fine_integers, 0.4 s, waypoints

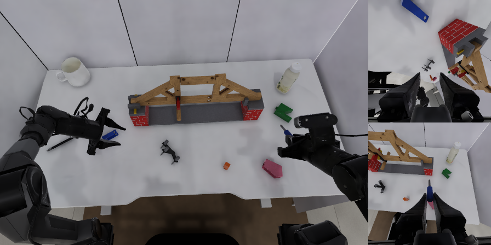R 236 -253 248, 63 12 -77, 16 -99 -2, 14. L 289 251 141, 13 -65 -75, 85 -32 42, 44. Camera -5 23 834, 44 2 -90, 1 -100 -2
23580,-25347,24847,-28768,-2276,-10430,1354,28876,25051,14109,21009,12546,-3104,4408

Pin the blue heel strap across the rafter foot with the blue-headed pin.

23658,-27129,25747,-29042,-1922,-10232,0,29890,29352,12349,18434,15438,-3831,4458
